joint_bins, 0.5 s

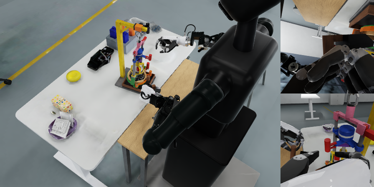R joints 23 -28 43 108 -79 -21 -27, 420 -68 265, 23 95 -22, 97 -24 2, 30, tips -15 119 192, -16 175 200, -26 128 150, -48 134 143, -69 139 137. L joints -22 39 -21 -117 74 34 36, 321 85 160, 18 -95 -25, 95 24 -22, 18, tips 57 138 190, 60 179 201, 60 135 146, 80 139 136, 101 145 128. Camera -145 775 1143, 40 -48 -78, -77 -64 0

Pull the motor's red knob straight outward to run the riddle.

128 128 128 128 128 128 128 91 128 128 128 128 128 128 128 128 128 128 128 128 128 128 128 79 96 133 164 94 118 158 0 128 128 128 128 128 128 128 128 128 128 128 128 128 128 128
